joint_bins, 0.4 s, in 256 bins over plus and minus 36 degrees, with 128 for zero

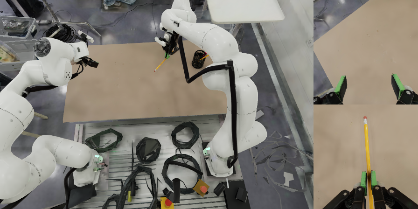R joints 18 32 0 -79 18 96 -117, 591 -131 108, -33 21 -92, 73 68 -11, 6. L joints -19 -36 7 -149 0 145 23, 469 304 261, 48 -17 -86, -54 -83 -13, 80. Camera -164 -13 1057, 40 -3 -92, -7 -100 0

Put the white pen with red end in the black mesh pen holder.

129 128 127 128 128 128 128 1 128 128 128 128 128 128 128 255
